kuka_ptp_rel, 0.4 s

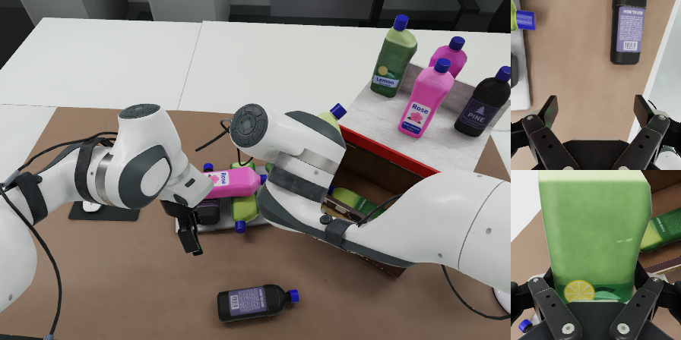R joints 3 6 42 -105 -44 112 115, 543 -71 269, 52 -32 -79, -73 -64 -22, 83. L joints -8 -22 -21 -135 -23 108 59, 341 161 188, -20 -19 -96, -94 -24 24, 88. Camera -4 -7 924, 60 6 -80, 8 -100 -1

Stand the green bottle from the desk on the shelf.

R: PTP_REL {A1 -0.79, A2 0.25, A3 -1.61, A4 0.45, A5 -7.02, A6 0.64, A7 -1.81}
R: GRIP(62.4)
L: PTP_REL {A1 -1.01, A2 0.93, A3 -3.72, A4 0.08, A5 1.23, A6 1.36, A7 -4.79}
